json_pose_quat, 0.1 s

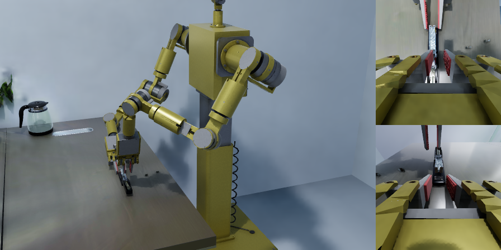R 476 34 17, 6 91 -40, 100 -6 0, 28. L 467 132 63, -2 -40 -92, -100 6 0, 21. Base. Camera 814 1782 872, -33 -88 -34, -94 35 0
{"right": {"position": [0.476, 0.034, 0.017], "rotation": [0.374, -0.610, -0.574, -0.398], "gripper": 0.028}, "left": {"position": [0.467, 0.132, 0.063], "rotation": [0.150, 0.672, -0.711, 0.141], "gripper": 0.021}, "base": [0.000, 0.000, 0.000]}

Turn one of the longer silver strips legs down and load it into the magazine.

{"right": {"rotation": [0.375, -0.610, -0.574, -0.397], "gripper": 0.017}, "left": {"position": [0.457, 0.129, 0.063], "rotation": [0.173, 0.667, -0.707, 0.160], "gripper": 0.022}, "base": [0.000, 0.000, -0.001]}
